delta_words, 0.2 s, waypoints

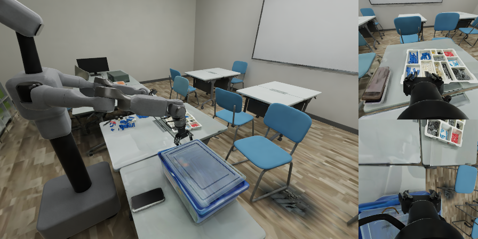R 38 652 824, 19 98 10, 86 -21 46, 87. L -123 665 1378, 65 72 25, 36 0 -93, 30. Camera 754, 0 48 88, 100 0 0

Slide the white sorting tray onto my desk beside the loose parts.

R right 0 tipaway 0 open 1 L right 3 down 19 near 1 tipaway 0 close 1
